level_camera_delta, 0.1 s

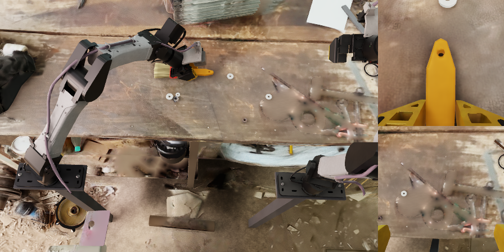R 441 699 514, 0 88 48, 100 0 0, 94. L 38 997 647, 68 74 0, -4 4 -100, 24. Camera 1011, 2 92 40, 100 -2 0

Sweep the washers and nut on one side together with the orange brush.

R500500500500500500500 L494516488495500501476
